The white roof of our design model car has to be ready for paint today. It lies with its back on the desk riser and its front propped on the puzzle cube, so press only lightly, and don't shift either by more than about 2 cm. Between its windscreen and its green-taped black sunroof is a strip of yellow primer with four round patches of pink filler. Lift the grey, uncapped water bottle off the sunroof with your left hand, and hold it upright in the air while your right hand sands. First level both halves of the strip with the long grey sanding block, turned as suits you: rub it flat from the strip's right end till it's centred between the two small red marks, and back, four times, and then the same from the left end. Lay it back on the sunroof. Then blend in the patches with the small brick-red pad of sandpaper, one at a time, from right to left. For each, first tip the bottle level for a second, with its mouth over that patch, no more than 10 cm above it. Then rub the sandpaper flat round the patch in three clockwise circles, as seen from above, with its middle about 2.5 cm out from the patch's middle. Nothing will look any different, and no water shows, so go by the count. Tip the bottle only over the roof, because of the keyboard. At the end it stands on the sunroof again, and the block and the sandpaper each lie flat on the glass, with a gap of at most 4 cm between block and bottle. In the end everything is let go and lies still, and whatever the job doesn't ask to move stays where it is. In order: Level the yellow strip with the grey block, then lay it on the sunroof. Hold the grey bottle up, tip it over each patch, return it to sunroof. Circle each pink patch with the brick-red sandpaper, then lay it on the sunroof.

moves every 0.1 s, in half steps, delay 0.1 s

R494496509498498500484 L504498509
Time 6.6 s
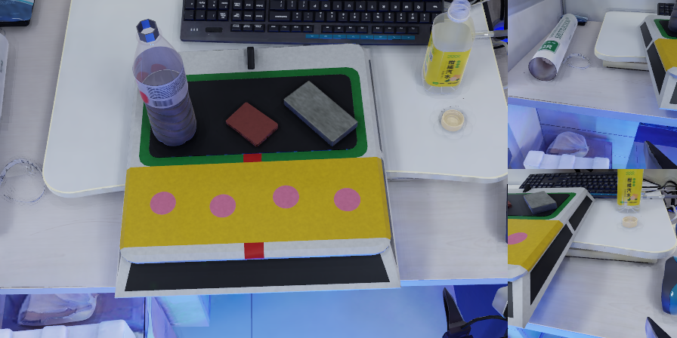C560 R560703325472523593596507527087 L419700295484523596598493518088

R488492518498496498484 L509496516502502500500
R473474541499492496490 L517486536506504501500
R458460561501486496500 L523478554508506502500
R443450584501482494500 L533466577514510503500
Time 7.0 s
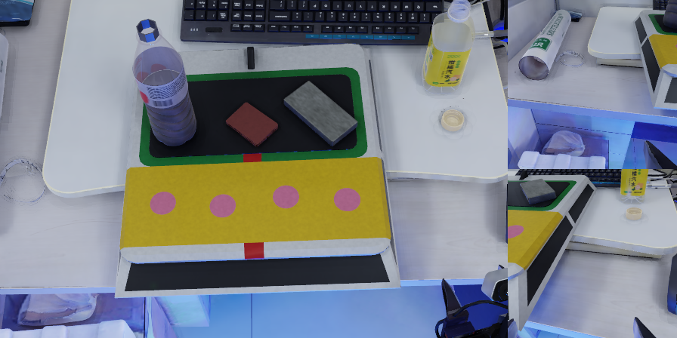C560 R555702333469532589595506531072 L424702302489526596599494513088

R434448598499478494500 L538452592520510502500
R425454613496474491500 L546442610524514503500
R419464618494472490500 L550440619524514503500
R415476619490472488500 L557442627522516503500
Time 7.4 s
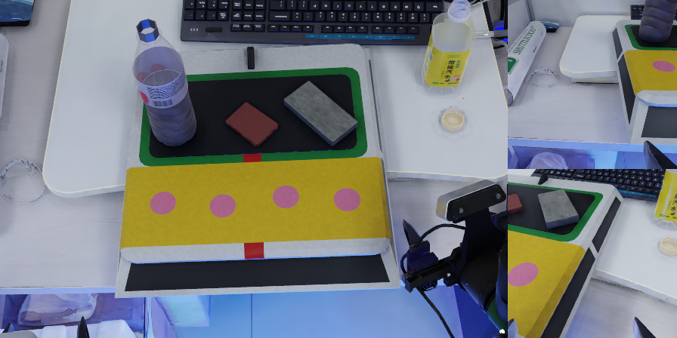C560 R544696352459539582590504543072 L432697320497520598600495504088

R415486619488472487500 L559444627520518502500
R421496612486472487500 L561450626518518502500
R425502603486472487500 L563456624516520503500
R434502586488476489500 L561462617516520503500
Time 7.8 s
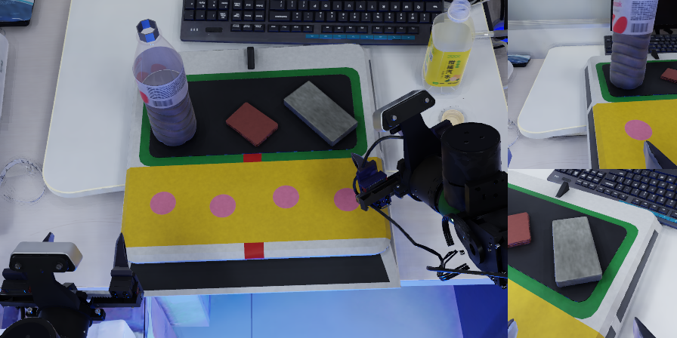C560 R529694376450549571582501557072 L444689345508511599600496492088

R444504572488478489500 L558464609514518503500
R458510550490484492500 L552468593512516503500
R468516536493488494500 L546472581509516504500
R482522517497492497500 L536482563505512503500
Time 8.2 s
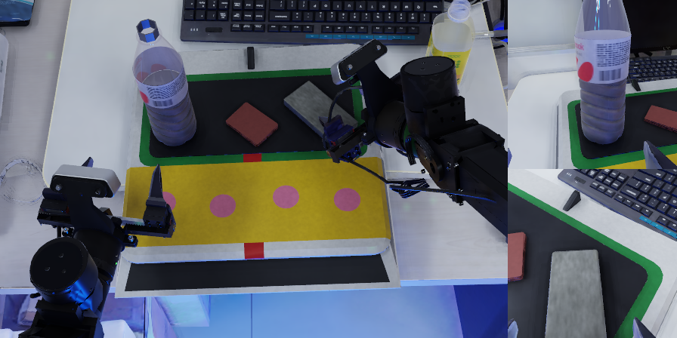C560 R521696388446556563576501565072 L453684365518504598598498482088

R491520504 L528488549503510503500
R494510499 L516490528503506503500
R496502499 L510494512
R496498499 L505494503
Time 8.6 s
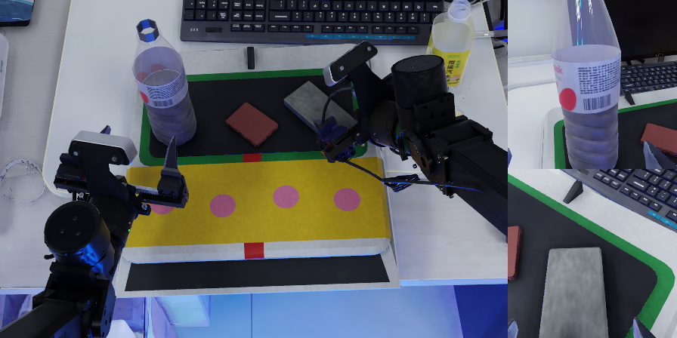C560 R520699389446557562575501566072 L456683371521502598598500479088

R496498499 L504496501
R496498499 L504496501
R496498499 L504494501
L504494501
L502496500
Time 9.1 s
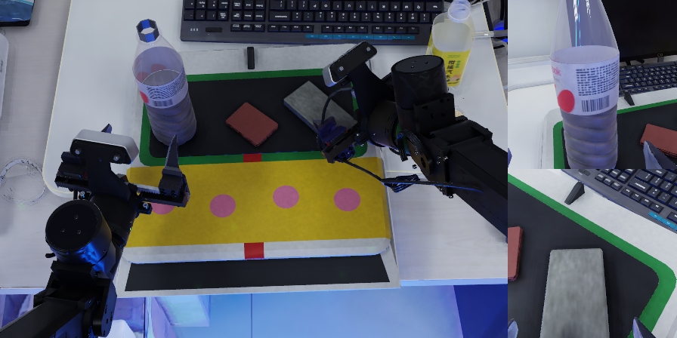C560 R520699389445556562575501566072 L457683372521502598598500479088

hold
hold
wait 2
R492500507 L503498513
R487502514 L506498528
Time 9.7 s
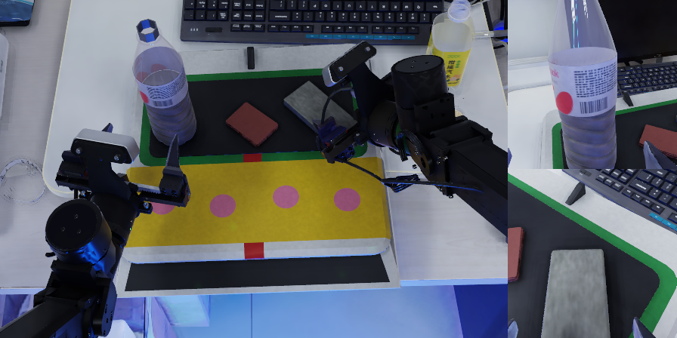C560 R519700390444556561574501567072 L457682373522501598598500478088

R479510522 L513502554
R476518528 L517506573
R486526519 L520506580
R493528513 L519506582
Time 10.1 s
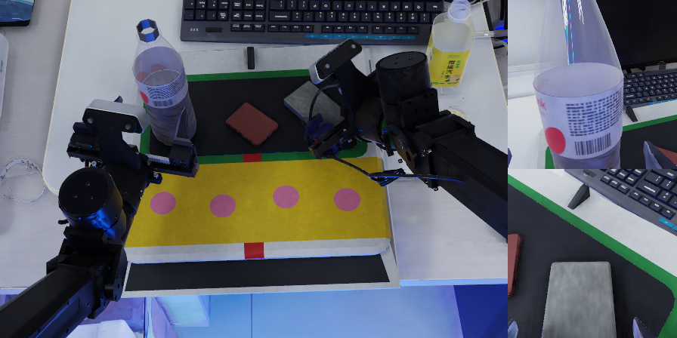C560 R515704393444556560574501568072 L461682387523501597597500477088

R500520508 L513506564
R503518505 L507508544
R503510503 L502506521
R503502503 L499504506
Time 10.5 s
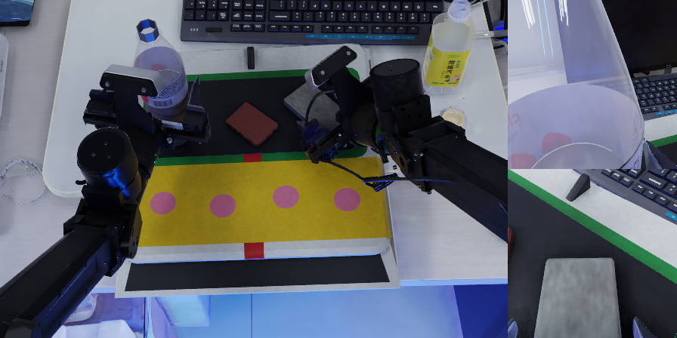C560 R514707394444556561574501568072 L463683395523502597597500477088

R503500503
R503500503
R503500503
R503500503
hold
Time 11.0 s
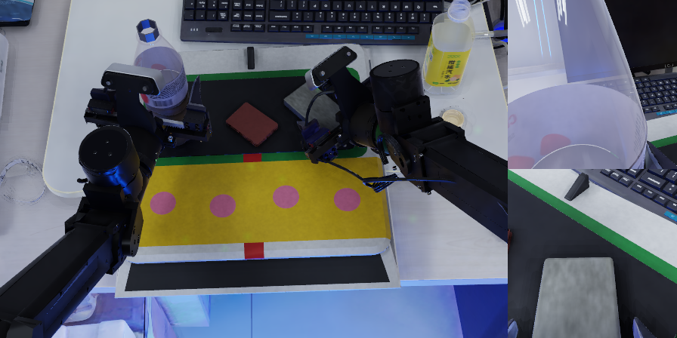C560 R515707394444556561574501567072 L463683395522502597598500478088

hold
hold
hold
R500500500498500500460 L500500500500500500460
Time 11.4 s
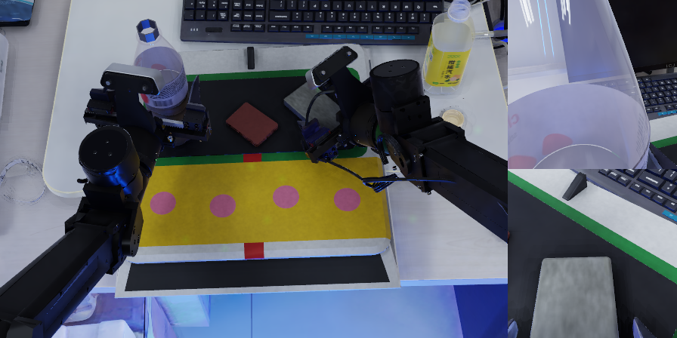C560 R515707394445556561575501567072 L462683395522502598598500478088

R500500500500500500460 L500500500500500500460
R500500498500500500460 L500500500500500500460
R500500500500500500460 L500500502498500498460
R500500500500500500460 L498500502498500498460
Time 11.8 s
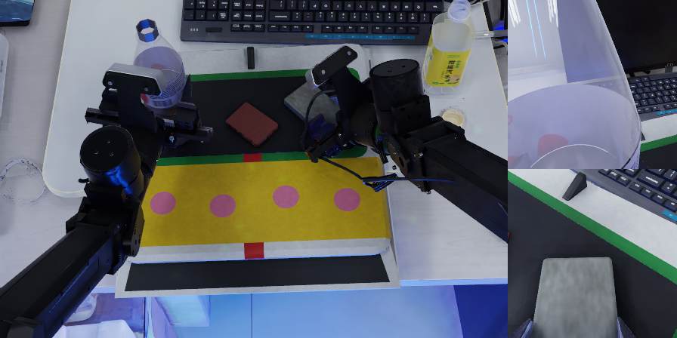C560 R515707394445556561575501567052 L463683395522502597597501478059

R500500498500500500460 L498500502500500498460
L498500500500500498460
R500490498502500500490 L498494500
R500480498504498501490 L500490500
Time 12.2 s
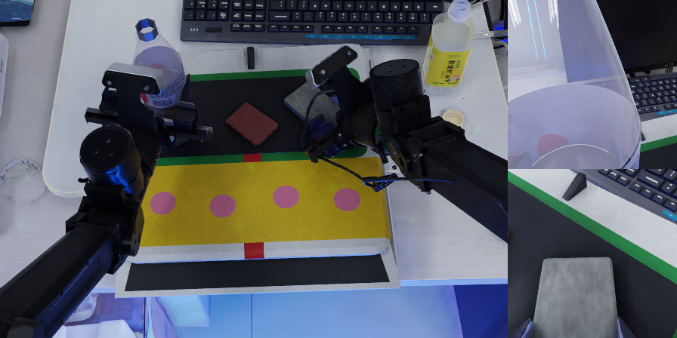C560 R515707394445556561575501567052 L463683395522502597598500478058

R506470481504488501490 L500478500
R510460463502476500490 L500466500
R512470435500458500490 L498454498
R520488418500446500490 L499440496
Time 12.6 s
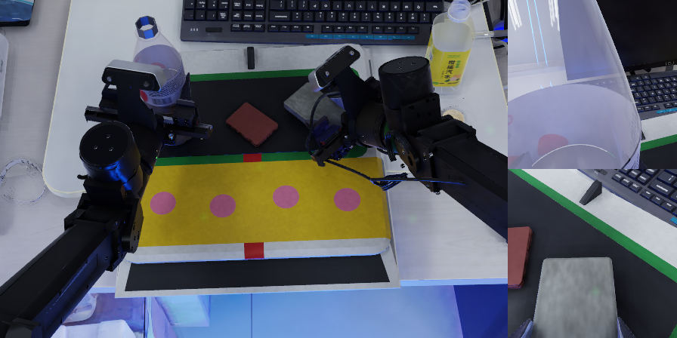C560 R516701388437555554566501575052 L463683395522506597598500478058

R519510400498436500490 L500432498506500499490
R520518390498430500490 L500424498510500500490
R519516392500432500490 L500424498515500499490
R518514397502434502490 L501426496519502498490
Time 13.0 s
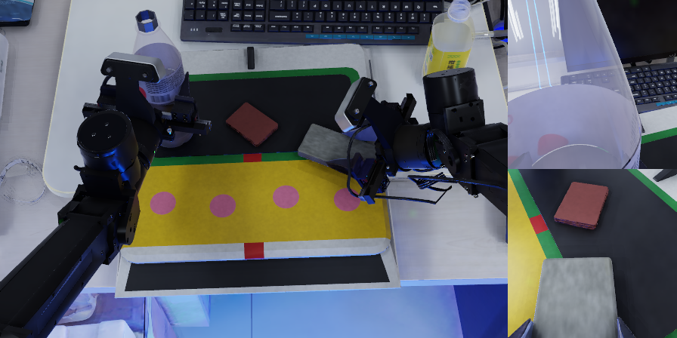C560 R522705371422557525532503595052 L463681395522512597598499478058

R513504419501448504490 L501432496519502498490
R507496440501462504490 L503436497519502498490
R501494465501478504490 L503436497519502498490
R498496481499488504490 L503436497519502498490
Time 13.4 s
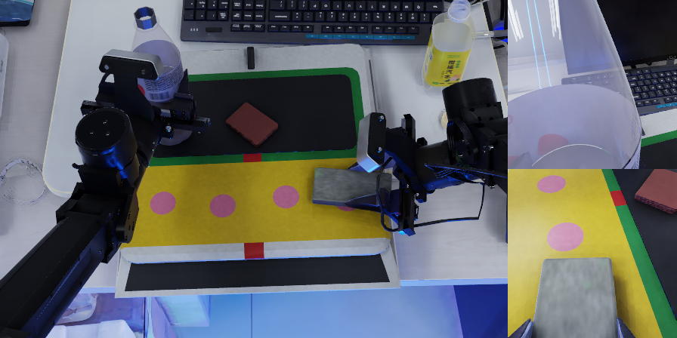C560 R524705361418557506509502600052 L462680395522511597598499478058

R496494491499494506490 L503444497515502497490
R495494493499496506490 L502464498511502498490
R495494495499498506490 L502486500
R495494495
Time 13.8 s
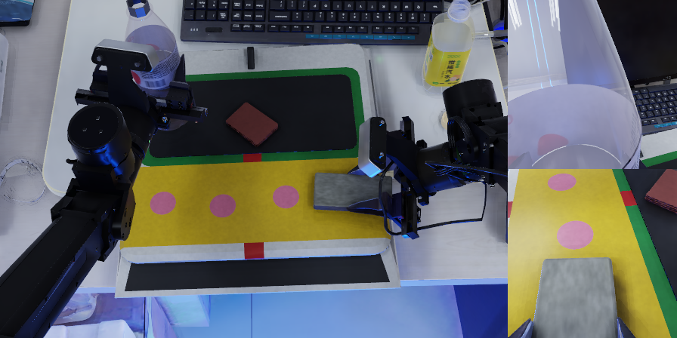C560 R524705360417556505507501600052 L463672395523503597597500477058

R497496495
R499496496
hold
hold
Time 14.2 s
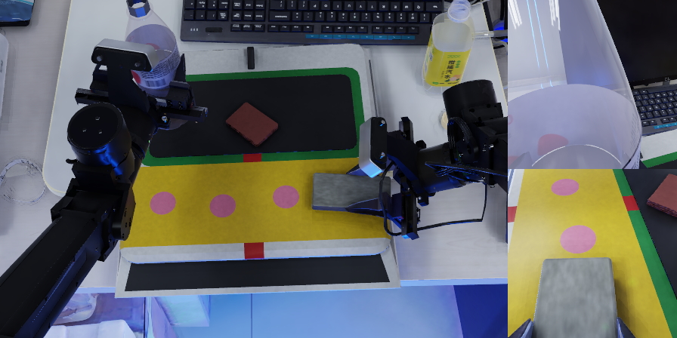C560 R524705360416555504507502600052 L463672395523503597597500477058

hold
R502514500 L491502496
R505530503 L479502491
R483522504 L453502482
R460510504 L432496475
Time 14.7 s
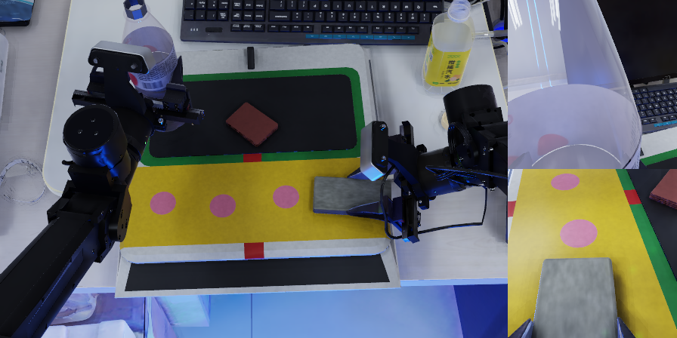C560 R524707360415553504507503600052 L460674394523504597597499477058

R418510503 L413488469
R385506500 L404488463
R369506501 L403492459
R372504505499504496490 L404496459
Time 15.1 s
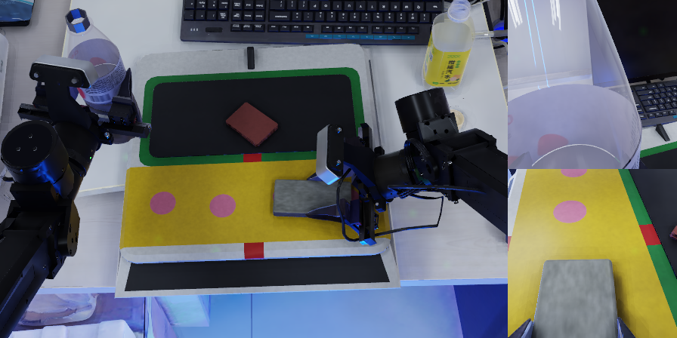C560 R501707358416554502504502600052 L438671387522503598598500478058

R404504508499506496490 L418496464
R433504508499506496490 L429496468
R489506512501506496490 L452498475
R534506515503506497490 L471502482
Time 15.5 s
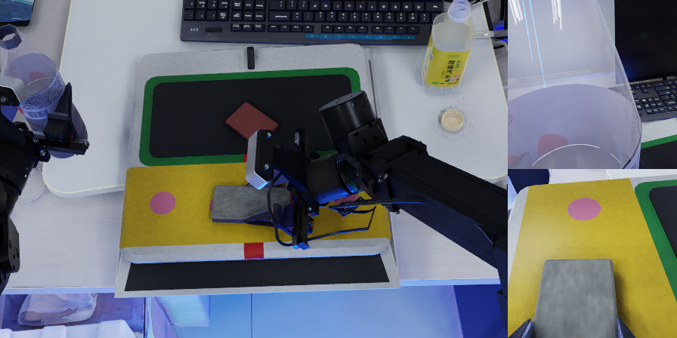C560 R490707358416554501504503600052 L425670382522502598598500478058

R587506515502506498490 L490504490
R622510514503506497490 L501504496
R637510511 L503504497
R634508506 L501504496
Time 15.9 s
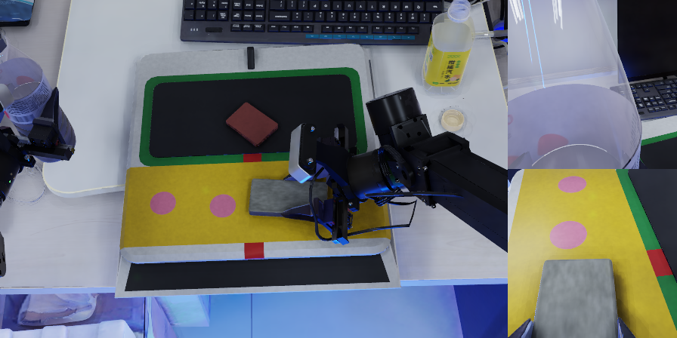C560 R509707360416554504507503600052 L424670381523502597597500477058

R602510501 L500504498
R574510499 L500504498
R515508497 L500504498
R470508496
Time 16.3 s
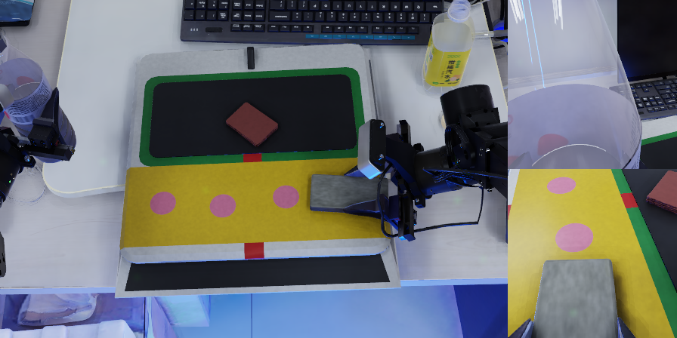C560 R524707360415553504507503600052 L424670381523502597597499477058

R422506500
R386506498
R371504501
R374504508501506496490
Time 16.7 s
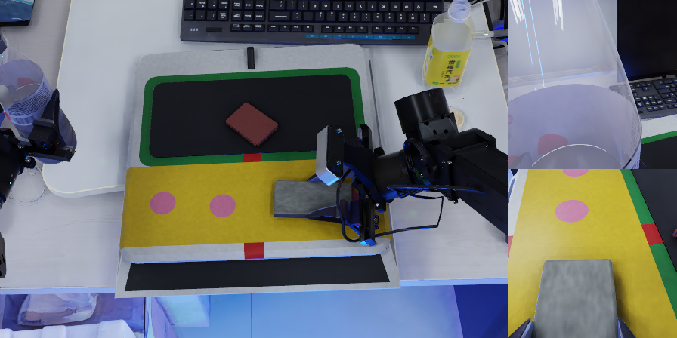C560 R504707358416554502504502600052 L424670381523503597597499477058

R404504510501506496490
R430504510501506496490
R489506512499506496490
R534504515500506498490
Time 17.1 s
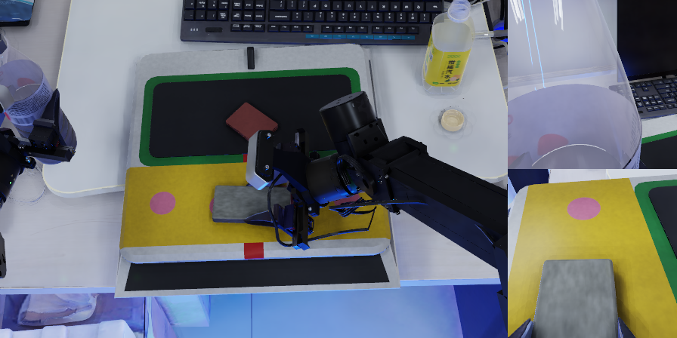C560 R490707357416555501504503600052 L424670381523503597597499477058

R585506514
R620508511503504497490
R635508511
R634510506
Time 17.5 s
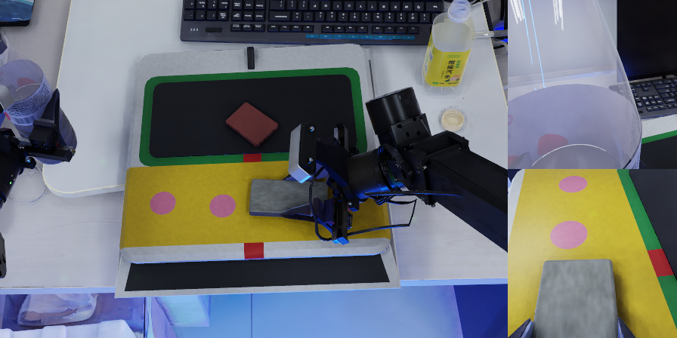C560 R509707360416554504507503600052 L424670381523503597597499477058

R600508501
R574510498
R515508497
R472508496
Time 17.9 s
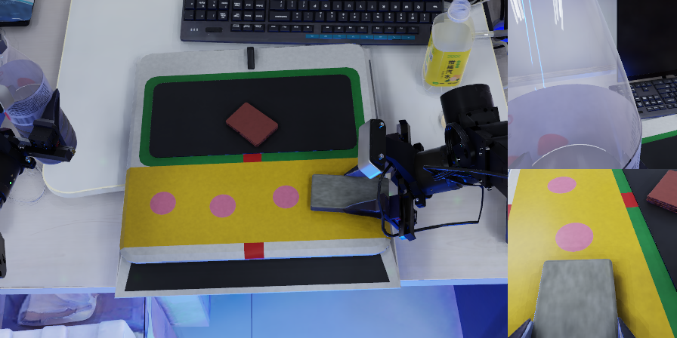C560 R524707360415553504506503600052 L424670381523503597597499477058

R420506499
R386504498
R369504501
R372502507501506496490
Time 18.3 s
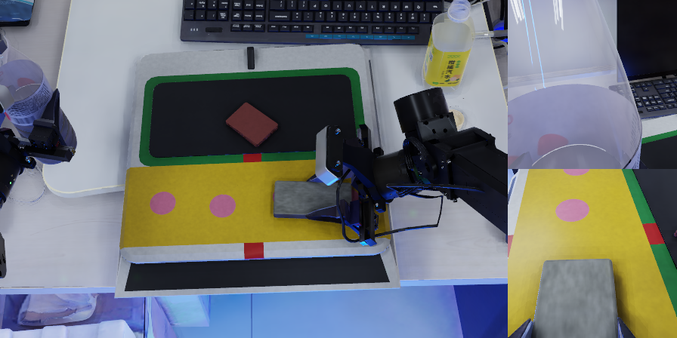C560 R504707358416554502503502600052 L424670381523503597597499477058

R404502510501508496490
R432504510501508496490
R489504512500506498490
R534506515502506498490
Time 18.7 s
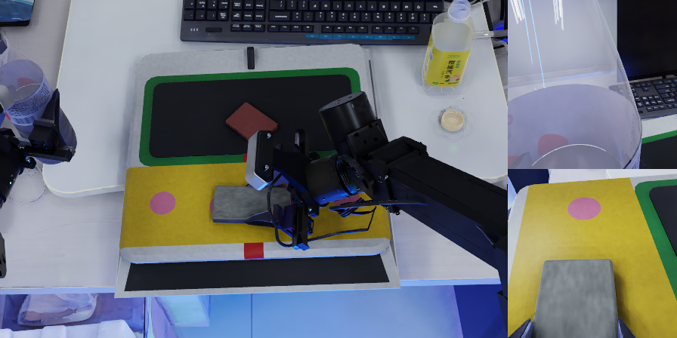C560 R490707357416555502504503600052 L424670381523503597597499477058

R585506514
R620508513503504497490
R636508513501504494490
R634508506
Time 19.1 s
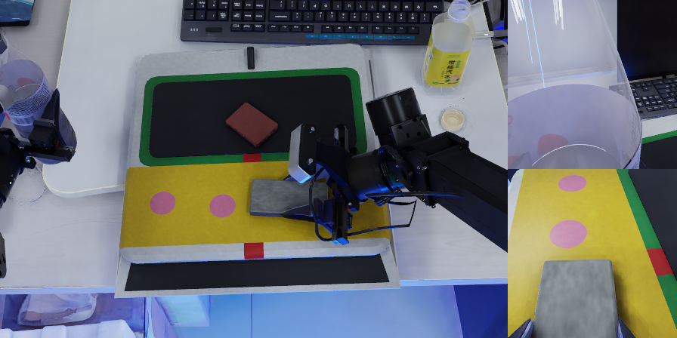C560 R512707360416554504507503600052 L424670381523503597597499477058

R600508499
R572508497
R513508497
R470508496
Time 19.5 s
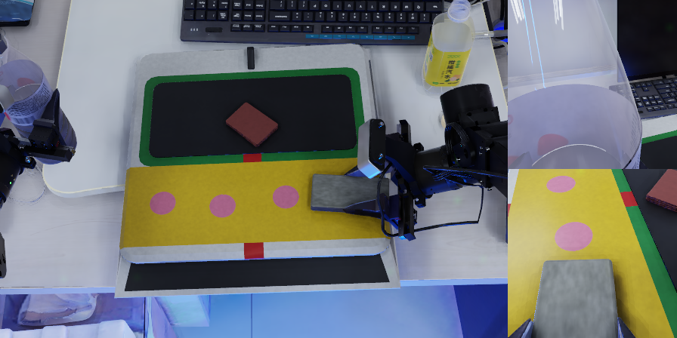C560 R523707360416554504507503600052 L424670381523503597597499477058

R420506499
R386506498
R371502501
R372502507500506498490
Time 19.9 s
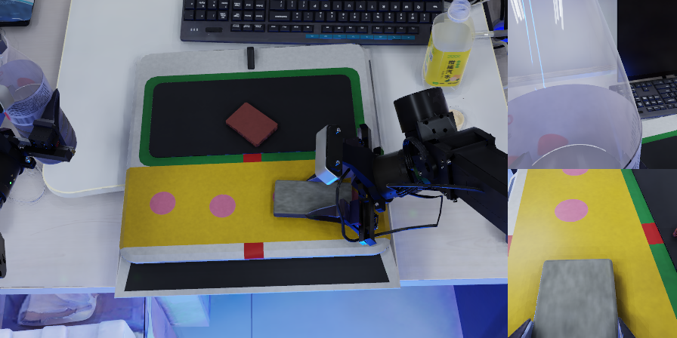C560 R504707358416554502504502600052 L424670381523503597597499477058

R402504508500506498490
R432504510501506496490
R489504512501506496490
R534506515503506497490
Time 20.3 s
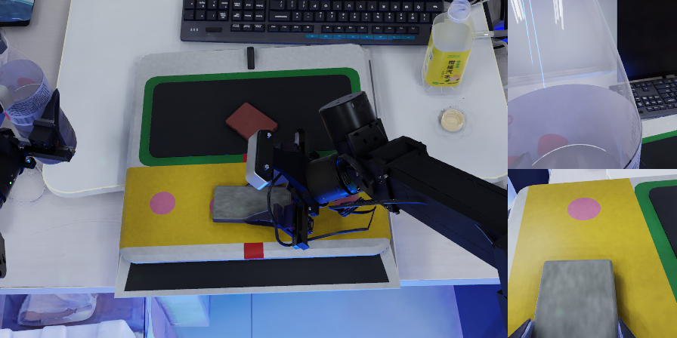C560 R490707357416555501504503600052 L424670381523503597597499477058

R587506515503506497490
R622508514503504497490
R635508511
R632508506
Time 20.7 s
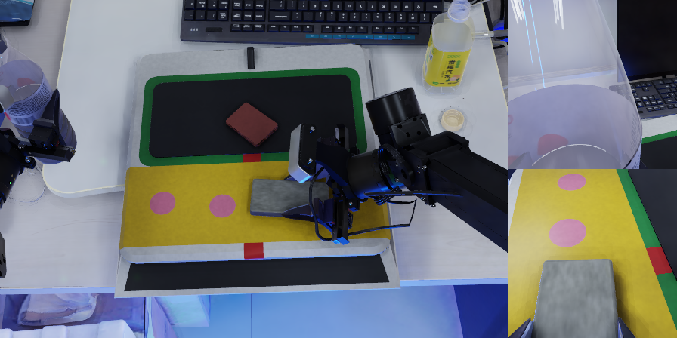C560 R509707360416554504507503600052 L424670381523503597597499477058

R600508501
R572508497
R527486498
R495466497
